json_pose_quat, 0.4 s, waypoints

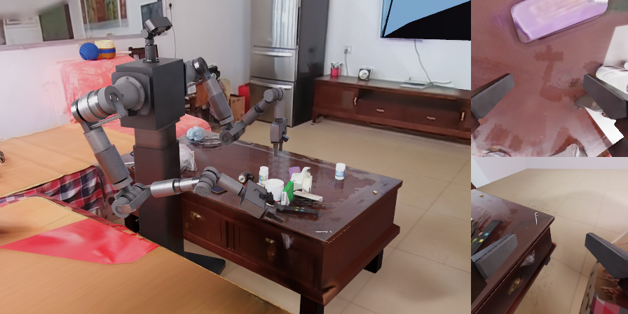R 632 -210 101, 83 24 -51, 23 -97 -8, 80. L 454 423 117, 1 -1 -100, -2 -100 1, 80. Camera 991 -1675 873, -32 88 -34, 94 34 0
{"right": {"position": [0.632, -0.210, 0.101], "rotation": [0.094, -0.865, -0.081, -0.486], "gripper": 0.080}, "left": {"position": [0.454, 0.423, 0.117], "rotation": [0.003, 1.000, -0.011, 0.004], "gripper": 0.080}}

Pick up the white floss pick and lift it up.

{"right": {"position": [0.748, -0.127, 0.046], "rotation": [0.063, -0.933, -0.199, -0.292]}, "left": {"rotation": [0.003, 1.000, -0.010, 0.005]}}
